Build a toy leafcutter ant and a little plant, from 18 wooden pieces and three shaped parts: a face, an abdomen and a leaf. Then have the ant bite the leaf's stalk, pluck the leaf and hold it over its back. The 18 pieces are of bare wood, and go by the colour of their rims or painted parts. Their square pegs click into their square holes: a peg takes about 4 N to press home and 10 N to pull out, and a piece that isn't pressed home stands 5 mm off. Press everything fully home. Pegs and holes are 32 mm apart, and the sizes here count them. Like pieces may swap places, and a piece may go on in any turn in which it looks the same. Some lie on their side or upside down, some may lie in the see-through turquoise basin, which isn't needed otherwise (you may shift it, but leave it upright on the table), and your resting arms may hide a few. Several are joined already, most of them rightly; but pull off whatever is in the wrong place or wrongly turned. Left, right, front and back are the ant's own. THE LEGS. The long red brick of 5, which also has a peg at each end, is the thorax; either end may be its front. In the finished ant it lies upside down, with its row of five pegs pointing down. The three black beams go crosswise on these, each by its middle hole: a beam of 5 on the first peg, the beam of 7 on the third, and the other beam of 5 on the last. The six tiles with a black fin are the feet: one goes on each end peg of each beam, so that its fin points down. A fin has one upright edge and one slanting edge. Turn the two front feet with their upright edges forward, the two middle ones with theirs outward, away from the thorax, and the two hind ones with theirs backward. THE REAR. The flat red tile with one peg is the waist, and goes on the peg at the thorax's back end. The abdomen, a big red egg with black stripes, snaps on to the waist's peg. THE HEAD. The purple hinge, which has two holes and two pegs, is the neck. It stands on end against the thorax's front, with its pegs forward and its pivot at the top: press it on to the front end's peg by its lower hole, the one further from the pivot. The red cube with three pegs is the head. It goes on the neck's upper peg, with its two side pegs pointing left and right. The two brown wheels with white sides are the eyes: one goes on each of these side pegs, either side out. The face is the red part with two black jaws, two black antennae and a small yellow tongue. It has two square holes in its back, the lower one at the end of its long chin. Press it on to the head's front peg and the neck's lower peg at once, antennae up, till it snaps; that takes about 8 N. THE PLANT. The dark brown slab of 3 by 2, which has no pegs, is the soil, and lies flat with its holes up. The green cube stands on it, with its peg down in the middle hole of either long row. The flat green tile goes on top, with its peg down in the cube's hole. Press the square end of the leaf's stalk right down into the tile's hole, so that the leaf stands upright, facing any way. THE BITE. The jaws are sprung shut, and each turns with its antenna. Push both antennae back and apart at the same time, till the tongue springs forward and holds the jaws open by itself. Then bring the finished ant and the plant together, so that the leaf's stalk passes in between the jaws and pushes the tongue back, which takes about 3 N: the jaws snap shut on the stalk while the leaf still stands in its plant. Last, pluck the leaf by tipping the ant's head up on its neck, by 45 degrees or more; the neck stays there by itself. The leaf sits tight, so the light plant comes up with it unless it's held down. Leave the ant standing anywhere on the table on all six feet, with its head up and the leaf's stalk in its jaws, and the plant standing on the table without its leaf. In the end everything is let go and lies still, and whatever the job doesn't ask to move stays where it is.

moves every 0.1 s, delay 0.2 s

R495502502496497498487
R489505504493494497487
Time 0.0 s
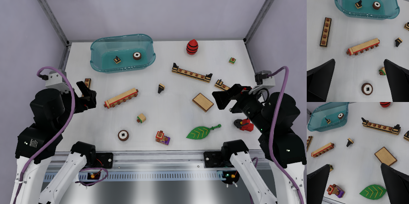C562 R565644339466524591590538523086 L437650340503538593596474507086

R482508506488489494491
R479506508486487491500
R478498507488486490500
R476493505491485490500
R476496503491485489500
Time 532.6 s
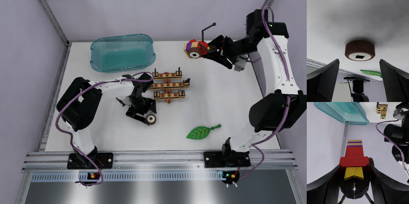C562 R555643386439572532473520406044 L500708343523596488550499587071

L496488495507526502500
L498493497509528502500
L502495500510529501500
L502499500510529501500
L501498501510529501500
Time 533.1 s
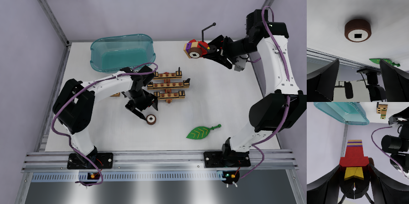C562 R555643386439572532473520406044 L499703341521597487570494571071

L500495503510529501500
L500493504510530501500
L500492505511530501500
L499493504510530501500
L498493503510530501500
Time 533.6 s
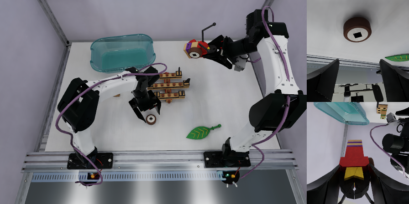C562 R555643386439572532473520406044 L500704339517598488588490546071

L499493505510530501500
L499493506510530501500
L499493506510530501500
L499493507509530501500
L498492507509530502500
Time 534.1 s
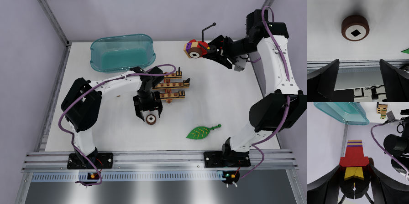C562 R555643386439572532473520406044 L500703338514599490598488515071

L499492508509530502500
L499492508509530501500
L498492508509530501500
L499492509509531501500
L500491510509531502500
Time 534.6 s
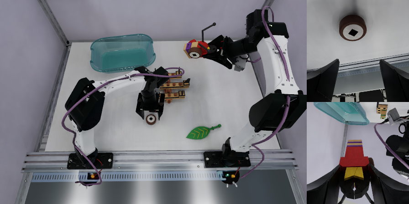C562 R555643386439572532473520406044 L499702337510599491597489480071

L501491511509531502500
L500491511508530502500
L500491511508530502500
L500491512508530502500
L501490512508531502500
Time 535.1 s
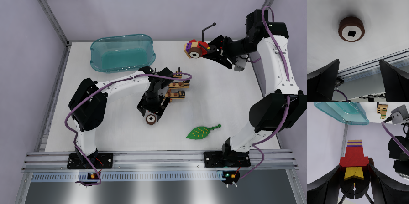C562 R555643386439572532473520406044 L499701338506600494586492449071

L502490512508531502500
L501491512507531502500
L501492512507530502500
L500499511506524502500
L500505510505518502500
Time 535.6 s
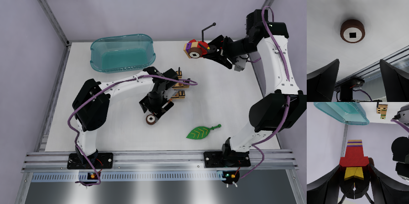C562 R555643386439572532473520406044 L499701339503600496567495426071

L501508509505513502500
L500510508504509502500
L500511507504508501500
L499511506503507501500
L499511506503506501500
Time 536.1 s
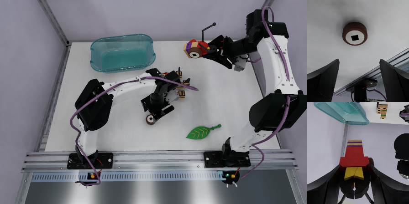C562 R555643386439572532473520406044 L499703340501600497557497418071

L500511506503506501500
L500510506503505501500
L500507506503505501500
L501504506504504501500
L501502506504504501500
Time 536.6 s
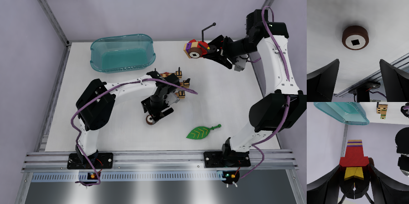C562 R555643386439572532473520406044 L499706340500600496554497416071

L500502505503503501500
L500502505503503501500
L500501505503503501500
L499502505503503501500
L499501505503503501500
L499501505503503501500
L499501505503503501500
L499501505503503501500
L499501505503503501500
L499501504502503501500
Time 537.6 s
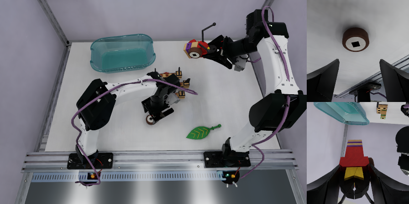C562 R555643386439572532473520406044 L499707340500600497554497416071

L500501503
hold
hold
hold
L501508501
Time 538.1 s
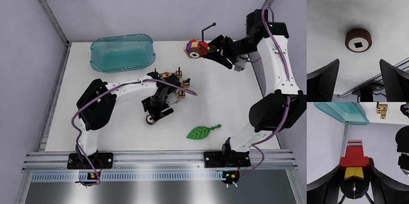C562 R555643386439572532473520406044 L498707341500600499552499415071

L501515501
L501520501
L501518501
L502515502
L503511503
L502510503
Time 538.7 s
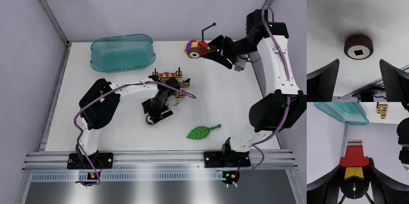C562 R555643386439572532473520406044 L498713341499600498551499414071

L502510502
L501510502501499499500
L500509501
L500508501
L501505502
